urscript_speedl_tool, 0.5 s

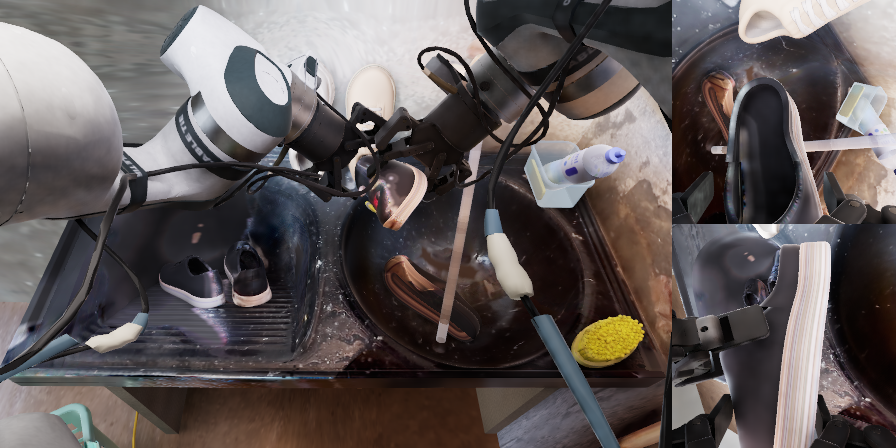R 88 473 436, -62 77 -14, 78 60 -15, 69. L 70 503 486, 66 74 12, 62 -63 47, 89. Camera 707, 2 79 61, 100 -2 0

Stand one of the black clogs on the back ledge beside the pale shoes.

speedl(in_tool([0.000, 0.000, 0.000, 0.00, 0.00, 0.00]), a=5) # right
rq_move(175) # right
speedl(in_tool([0.000, 0.001, 0.000, 0.00, 0.00, 0.00]), a=5) # left
rq_move(114) # left
